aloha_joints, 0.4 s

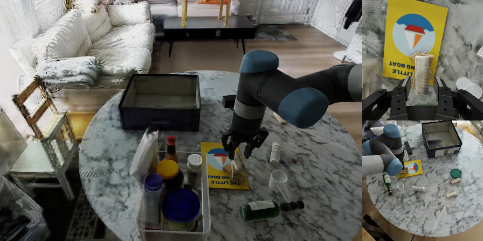R joints -192 -66 99 -122 -90 18, 614 4 112, -1 0 -100, -51 -86 1, 38. Camera 359 434 613, 60 -49 -63, -63 -78 0
[-3.355, -1.159, 1.722, -2.121, -1.573, 0.322, 0.45]

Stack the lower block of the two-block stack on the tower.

[-3.355, -1.166, 1.719, -2.119, -1.572, 0.322, 0.45]
